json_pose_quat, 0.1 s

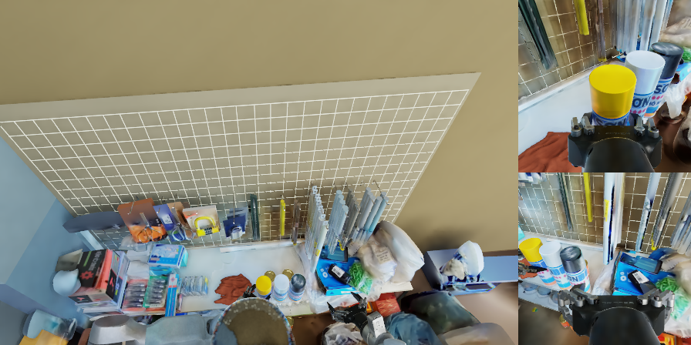R 306 -323 198, 79 23 -56, 29 -96 1, 104. L 402 -38 93, 64 -53 -56, -67 -74 -6, 66. Camera -55 -17 1283, 70 -3 -71, -8 -100 -3
{"right": {"position": [0.306, -0.323, 0.198], "rotation": [0.062, -0.874, -0.130, -0.464], "gripper": 0.104}, "left": {"position": [0.402, -0.038, 0.093], "rotation": [0.143, 0.818, -0.332, 0.447], "gripper": 0.066}}

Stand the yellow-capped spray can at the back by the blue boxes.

{"left": {"position": [0.401, -0.038, 0.100], "rotation": [0.143, 0.819, -0.332, 0.446], "gripper": 0.025}}
